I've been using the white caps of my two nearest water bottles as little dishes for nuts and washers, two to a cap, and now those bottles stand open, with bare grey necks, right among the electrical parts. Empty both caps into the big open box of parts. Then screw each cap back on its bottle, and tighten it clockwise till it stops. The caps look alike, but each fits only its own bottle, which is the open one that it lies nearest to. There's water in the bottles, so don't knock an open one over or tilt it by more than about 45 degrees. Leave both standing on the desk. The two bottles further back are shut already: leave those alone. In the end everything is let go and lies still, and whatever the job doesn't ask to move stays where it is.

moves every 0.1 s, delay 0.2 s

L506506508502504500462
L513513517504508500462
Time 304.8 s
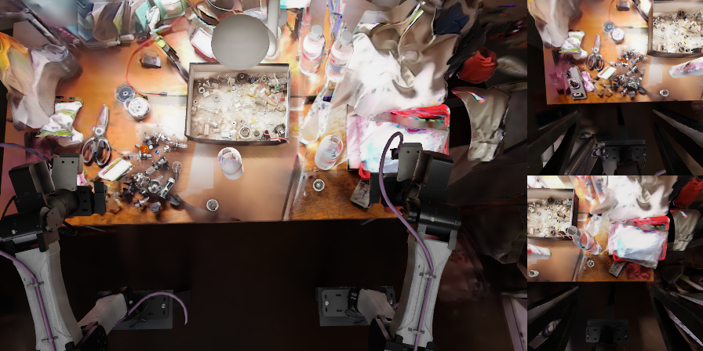C578 R573740298499588547600500502090 L397741294501589546600500499090

L521521523505512499480
L528523527507515499500
L528518526508515499500
L530518525509516498500
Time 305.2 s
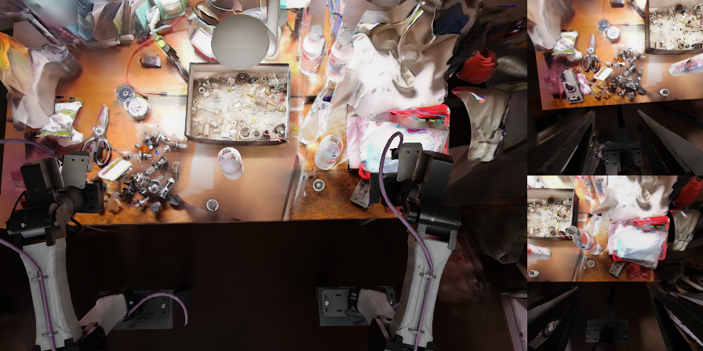C578 R573740298499588547600500502090 L401747297504589545600500493052

L532518523509516498500
L534521521508517498500
L536521518509517497500
L537521516509517497500
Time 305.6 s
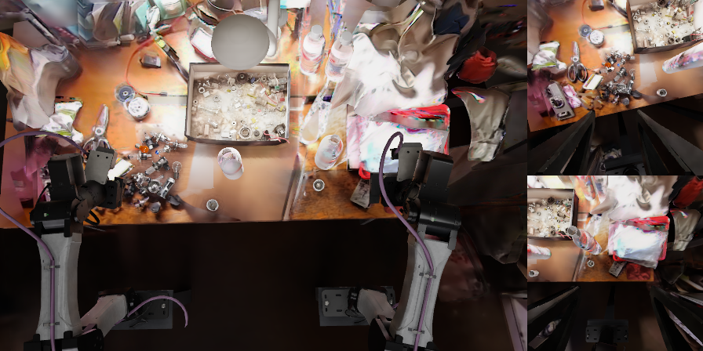C578 R573740298499588547600500502090 L410756302512588546597499478052

L537522514509517497500
L539520511509518497500
L539520508509518496500
L539520506509518496500
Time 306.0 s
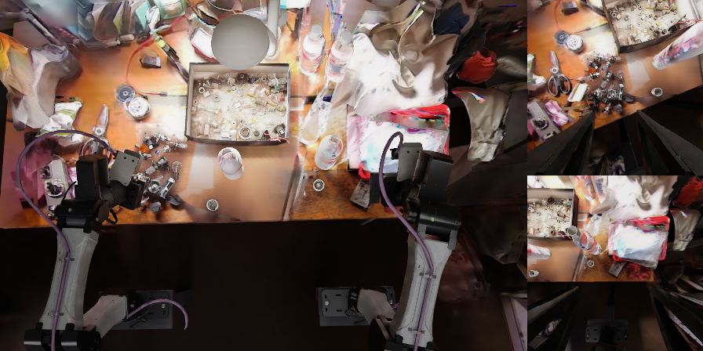C578 R573740298499588547600500502090 L420766304521586546593498462052

L539520502509518496500
L539520500509518496500
L538519498509517495500
L537519495509517495500
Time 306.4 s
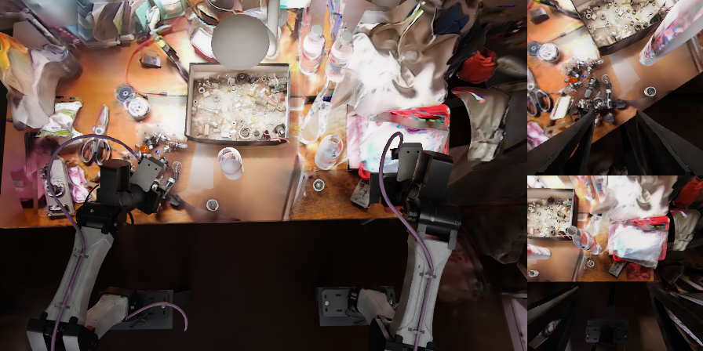C578 R573740298499588547600500502090 L431776303530584545585498447052

L537518492509518495500
L537517490509518495500
L536518490509517494500
L534519491509515494500
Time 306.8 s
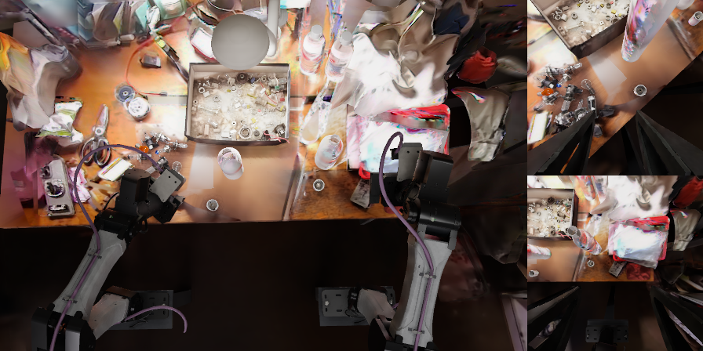C578 R573740298499588547600500502090 L442786298540582541573498432052

L531518493508514494500
L525512497507511495500
L520510502505508496500
L516510503504505497500
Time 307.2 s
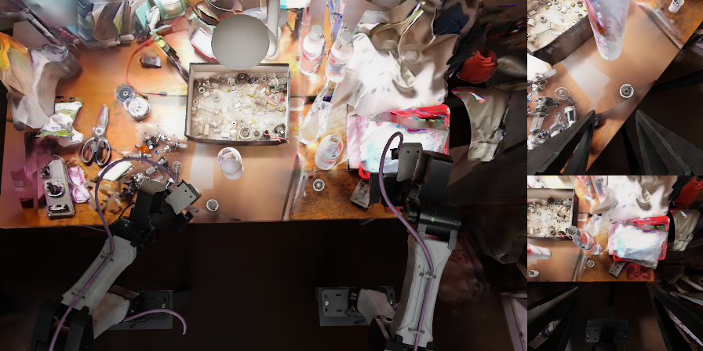C578 R573740298499588547600500502090 L449794293546580539565499424052

L514512502503504497500
L511512500502504498500
L509510501501503498500
L508507502501502498500
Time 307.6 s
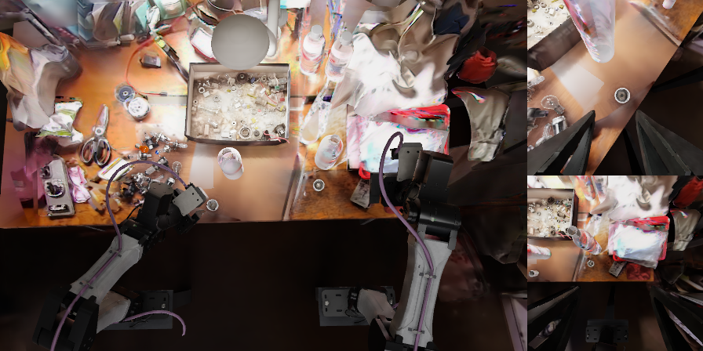C578 R573740298499588547600500502090 L453798293549579538561500421052

L508507500501502498500
L507508499501502498500
L507509499
L506507499
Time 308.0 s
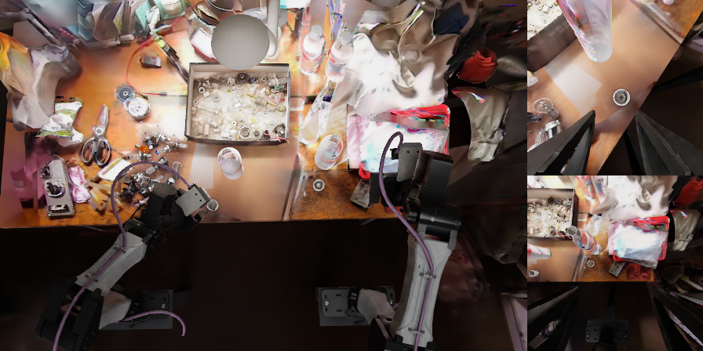C578 R573740298499588547600500502090 L454801294550578538560500420052

L505503500
L504501500
L503500500
L503501499
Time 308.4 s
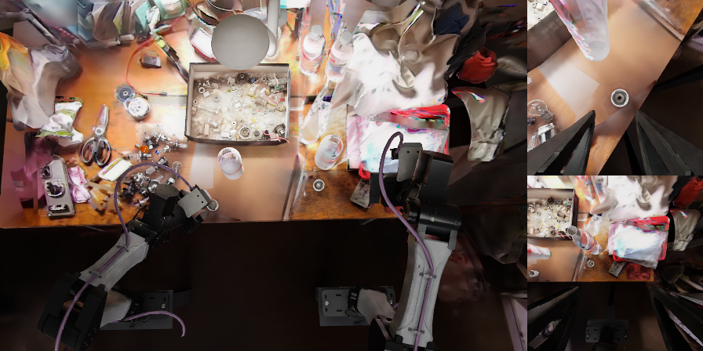C578 R573740298499588547600500502090 L455803293550578537559500420052

L503501499
L503501499
L502501499
hold
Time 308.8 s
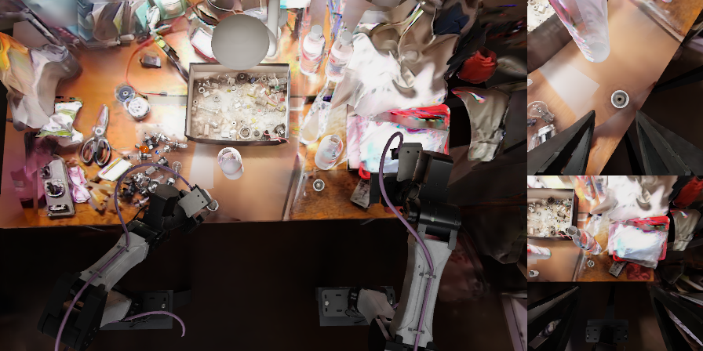C578 R573740298499588547600500502090 L456803294551578538559500420052

hold
hold
hold
L505502503
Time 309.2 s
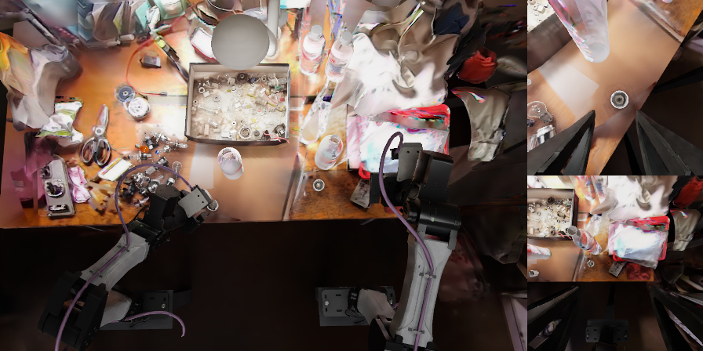C578 R573740298499588547600500502090 L456803293551577538560500420052

L508504506502500499500
L513509509
L515510512504500498500
L510507511504499499500
L507507510503498499500
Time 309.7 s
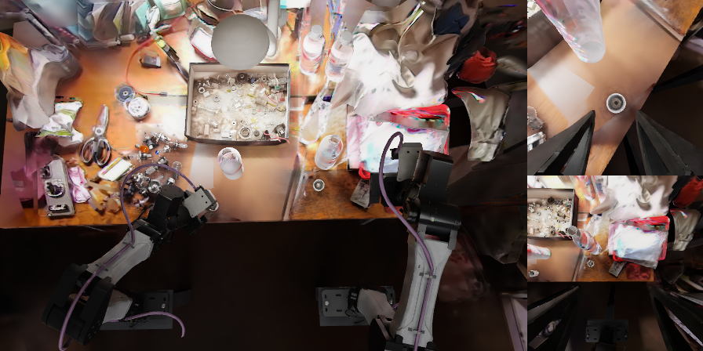C578 R573740298499588547600500502090 L459806293552577536558499419052

L505507509503498500500
L503509507
L501510506
L500507507502498501500
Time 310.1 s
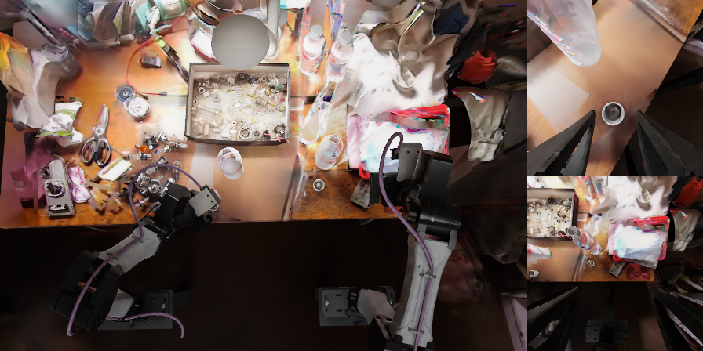C578 R573740298499588547600500502090 L462810294553577536558498418052

L500507507
L499505506
L499505505501499502500
L499506504
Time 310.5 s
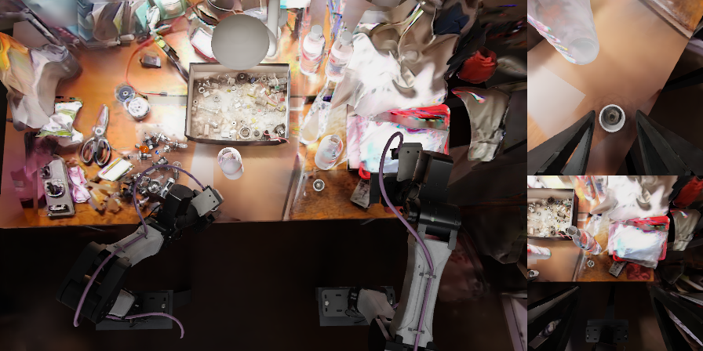C578 R573740298499588547600500502090 L463813295554577536558498418052

L499508504
L499505504
L498502505
L498500505502498502500
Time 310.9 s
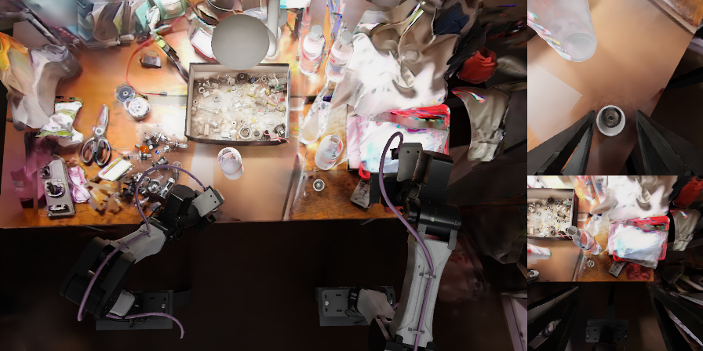C578 R573740298499588547600500502090 L463815295553577535557497418052

L498500505
L497501504
L497500504
L497500504
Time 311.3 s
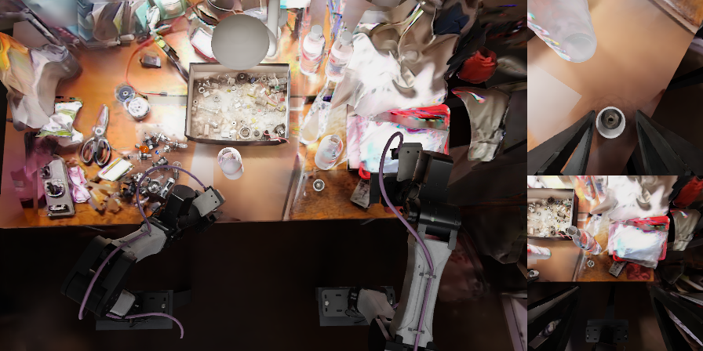C578 R573740298499588547600500502090 L463815295553577535557498418052

L498500503
L499500502
hold
hold
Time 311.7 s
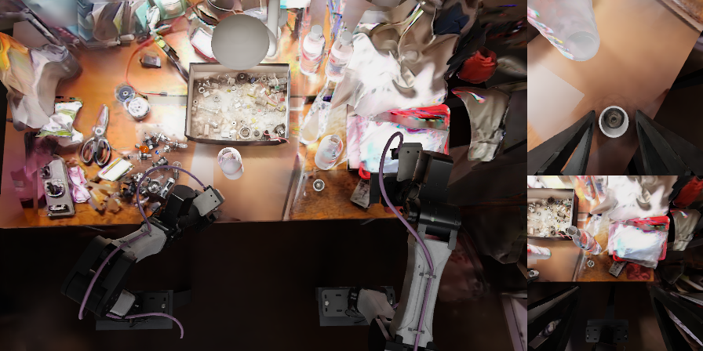C578 R573740298499588547600500502090 L462815296551578537559499419052

hold
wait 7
L500500500499500500460
L500500500499500500460
L500500499499500500466
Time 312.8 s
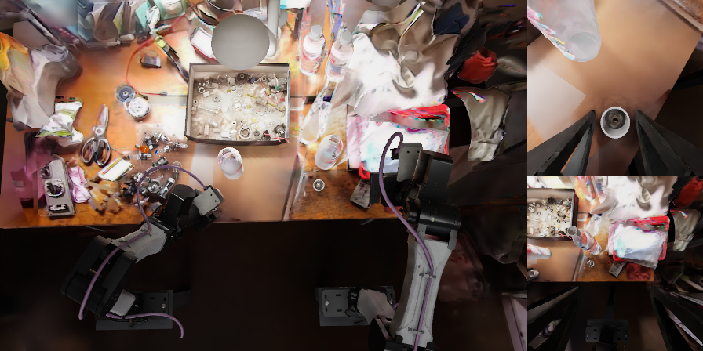C578 R573740298499588547600500502090 L463815296551578537559500419043

L500500499500501500470
L500500499500501500470
L500500499500501499470
R493499506504498501462 L497498495498501500490
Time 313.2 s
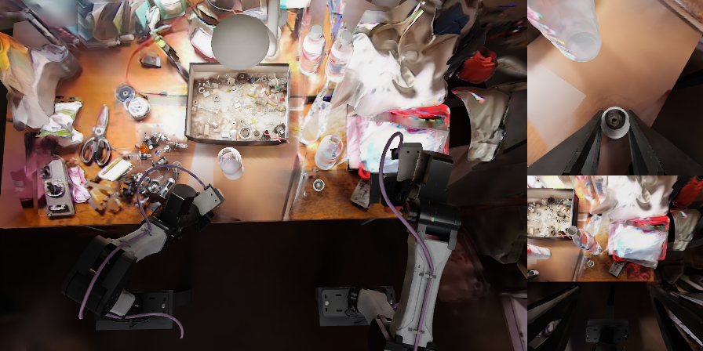C578 R573740298499588547600500502090 L463815296551578537559500419031

R486497512509496502462 L494495490497501501490
R475493518515493504479 L490487487496501501490
R466486523522491505500 L486479484496501502490
R460479525527489506500 L485469486
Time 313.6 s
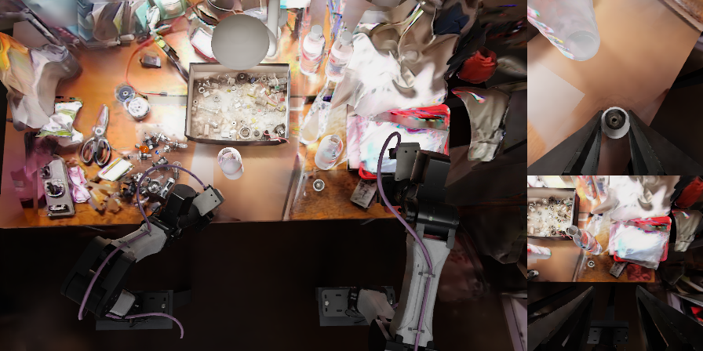C578 R571741299498588548600500504052 L462815295551579535559498419031

R458476527530488507500 L485466485
R459474528530489508500 L489462490497502497490
R460473528529489508500 L494458496497502494490
R469474525525492507500 L498465500497503494490
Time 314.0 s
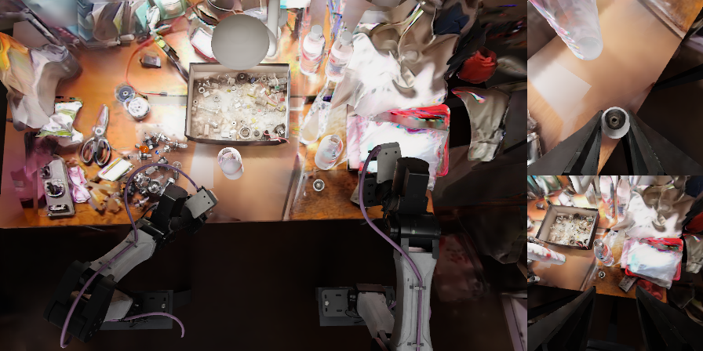C578 R560740303488577563599502516052 L458805292550579535559497419031

R470473523524492506500 L503465503497503492490
R470472521524492506500 L505464506497503491490
R469473518523491506500 L506462509497503490490
R468472517524491507500 L508457513498503488490
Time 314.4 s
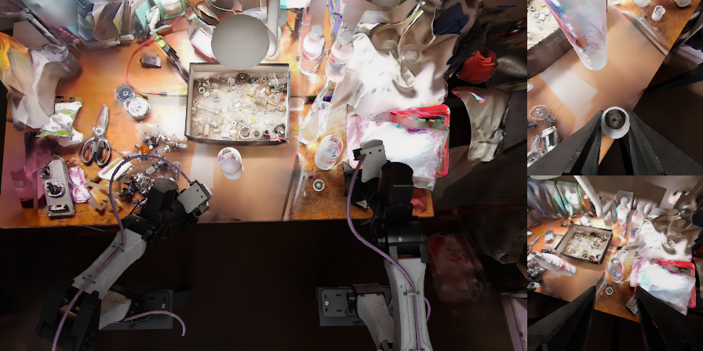C578 R550738309478563574596503526052 L458795294555577533559492420031

R466471518526490508500 L508457514497503487490
R469471516524491507500 L507465511496502488490
R468469516525491508500 L507467512494502488490
R466465516527490508500 L508466511492502488490
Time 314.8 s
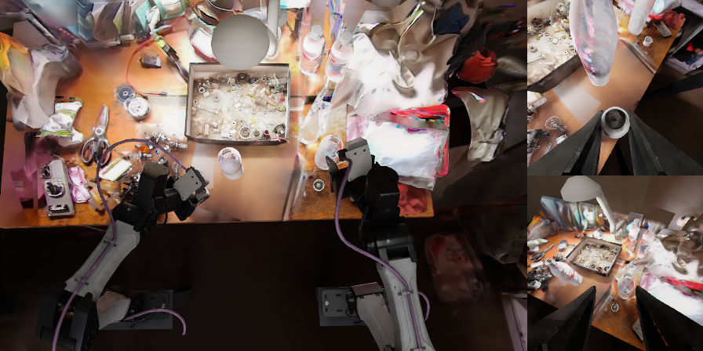C578 R541736313468550581593502536052 L459782300563570532557485419031

R469467514524491508500 L507468511493502489490
R468467513525491508500 L508464512494502488490
R467467514526490508500 L508464512493502487490
R469472512523491507500 L507469510493501488490
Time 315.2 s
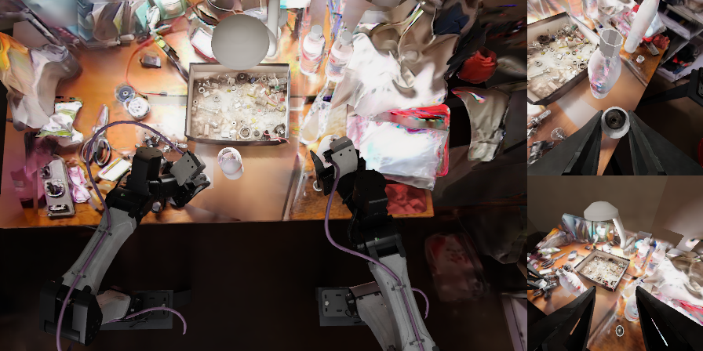C578 R532733316458534584589499545052 L461771306570565529555476420031

R469472513523490507500 L507466512493501487490
R467469512525490507500 L507464512492501487490
R470470509524490507500 L507466512493501488490
R468471508525490507500 L506464513494501487490
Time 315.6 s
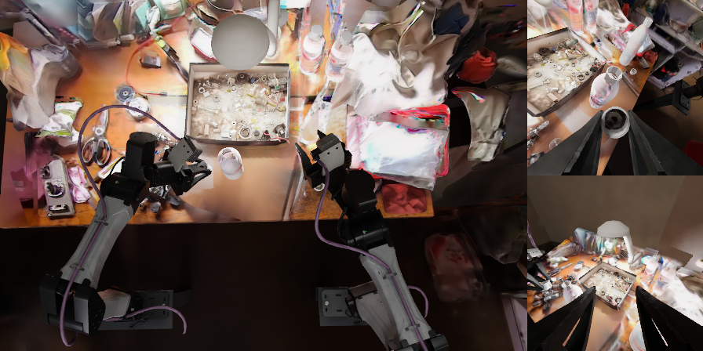C578 R523731321450518584585496552052 L464762312577558526552467421031

R468469508526489507500 L507463512493502486490
R471470506525490506500 L506467511493502488490
R470472506525490506500 L506464513493502487490
R469471505526490507500 L506462513493502487490
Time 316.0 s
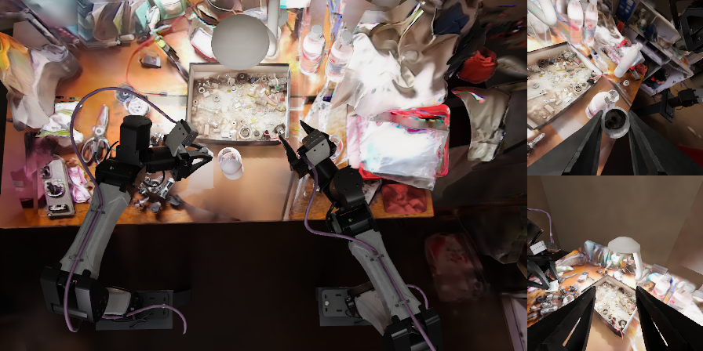C578 R513728325441503581580491559052 L466751318583550524548458423031

R471473503524490506500 L506466512493501488490
R470472504524490507500 L506464513493501487490
R470464503527490508500 L506463513493502487490
R472461502526491508500 L505466513494502488490
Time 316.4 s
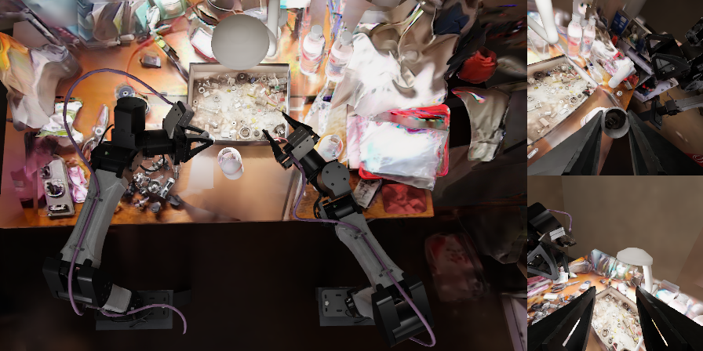C578 R503730330433489574574484565052 L468739324588541522542448426031

R472460500527490508500 L504464514494501487490
R473459498528490508500 L505462514493501487490
R476461497526491508500 L505465514494502488490
R476464496526491508500 L505463517495502488490
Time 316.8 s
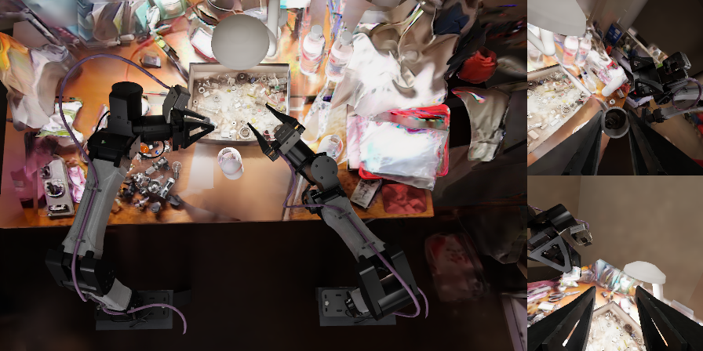C578 R493725334427473563569476569052 L470729330592532520536440429031

R477466495524491507500 L504467515495502488490
R479468495523492507500 L503469515496501489490
R485475493518494505500 L502476511497501491490
R487483494514495504500 L501480510499501493490
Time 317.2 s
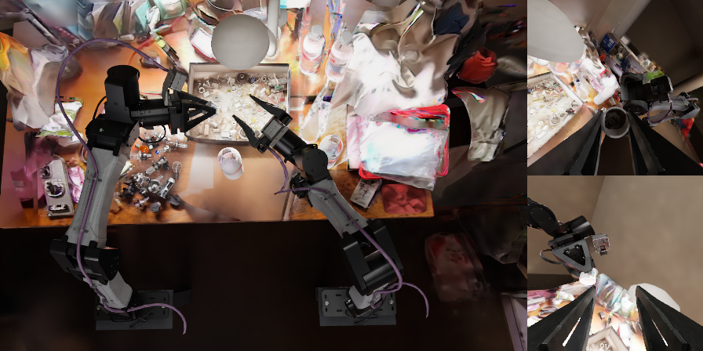C578 R487720336424460552565467569052 L472721335595525518531433432031

R488490497512496503500 L501483509499501494490
R487494501510496503500 L500485509500501495490
R488498501508496502500 L500487508501501495490
R489498501507497502500 L499488507501501496490
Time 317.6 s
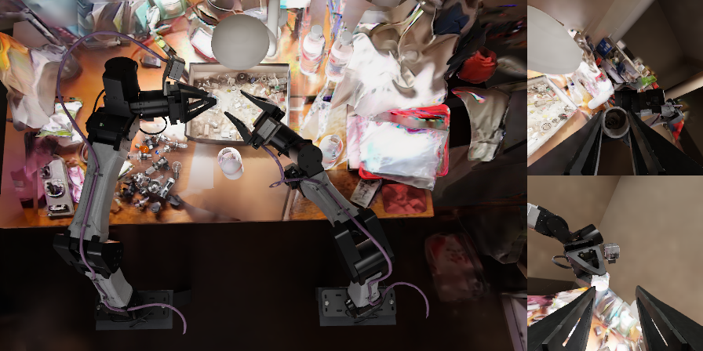C578 R482717337423452542562461568052 L473716338596520517526428436031

R490495499506497502500 L499488506502501496490
R490495499506498502500 L499488507502501496490
R490496500506498502500 L499488506502500496490
R492497500505498502500 L499490506502500497490
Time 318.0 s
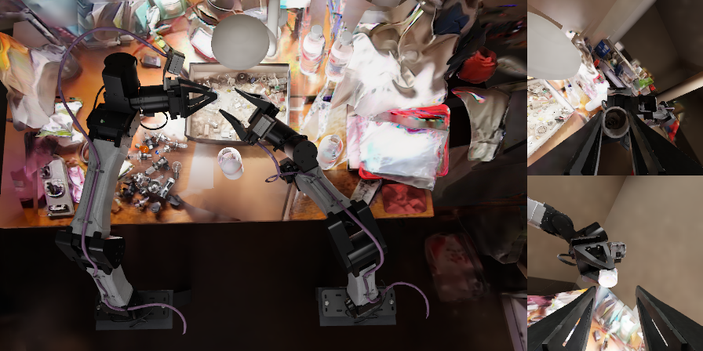C578 R480718338422451539560459568052 L473714340597518517524426437031

R495498499504499502500 L498491505503500498490
R497497498504499502500 L498493504503501498490
R498496497504499502500 L498494503503501498490
R497496497503499502500 L498495502503501499490
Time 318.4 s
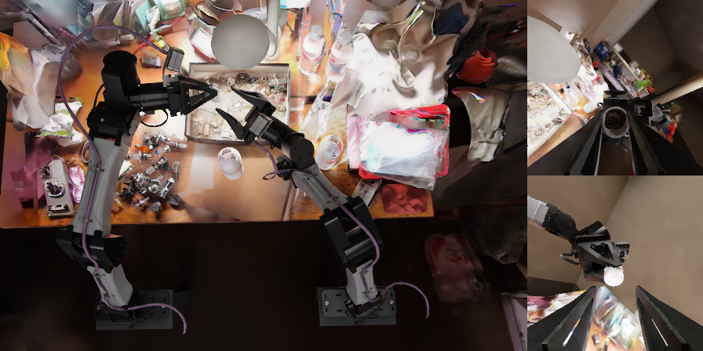C578 R478718339422450537560458568052 L473713341597516517523425438031

R497497498 L498495502504501499490
R498497498 L498496502503500499490
R499498499 L499497501
hold
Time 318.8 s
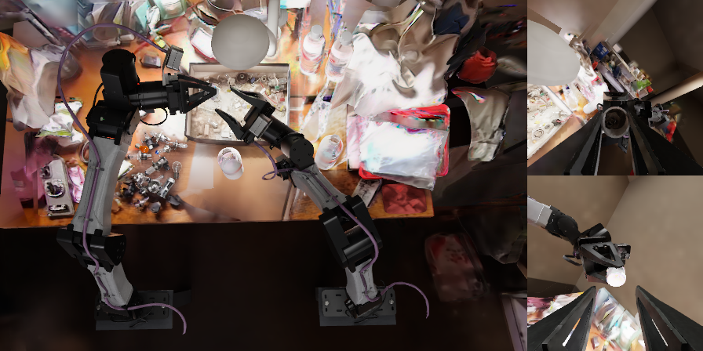C578 R478717338422448535560457568052 L473712341597515517522425437031

hold
hold
hold
hold
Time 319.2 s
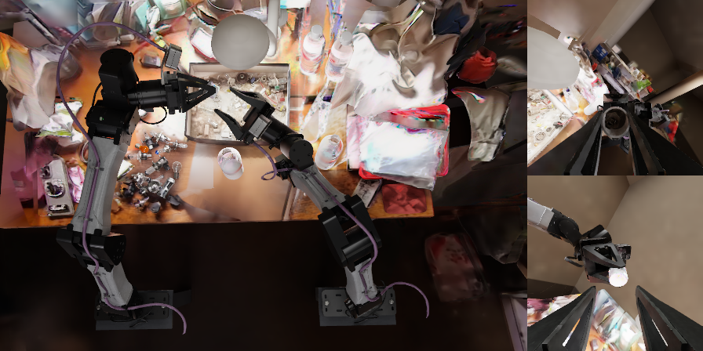C578 R477717338422447535560457567052 L473711342598514517522427435031

L500502499
L500502499
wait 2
L500497499
L500498499
